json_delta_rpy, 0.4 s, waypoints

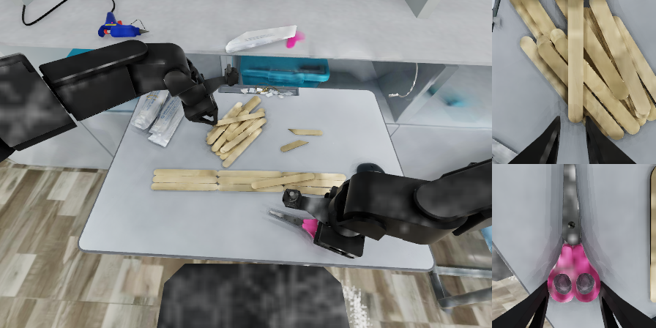R 321 -137 20, 2 0 -100, 93 -38 2, 52. L 600 112 40, 14 -30 -95, -95 -31 -4, 26. Base. Camera 217 26 461, 50 0 -86, 0 -100 0

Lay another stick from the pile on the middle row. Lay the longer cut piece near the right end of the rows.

{"right": {"position": {"x": -1.5, "y": -0.8, "z": -2.3}, "rotation": {"roll": -0.2, "pitch": 1.0, "yaw": -0.6}, "grip": 0.11}, "left": {"position": {"x": 0.1, "y": 0.1, "z": 0.1}, "grip": 0.28}}
